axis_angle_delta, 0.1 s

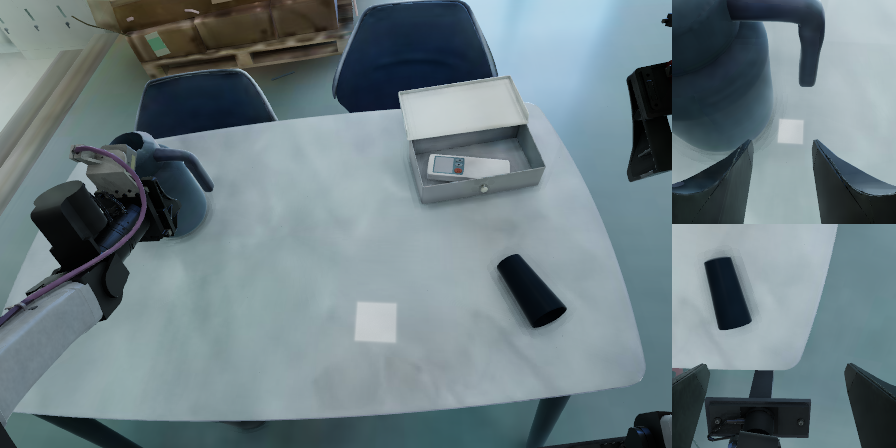R 276 -352 315, 47 0 -88, 2 -100 1, 87. L 461 327 177, 93 -13 -34, -14 -99 0, 38. Camera 3 -2 702, 56 6 -82, -10 -98 -14

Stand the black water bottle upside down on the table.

left position: 1.1 -1.2 -1.8; rotation: -0.29 -0.66 -0.69 3.5; gripper: 3.8
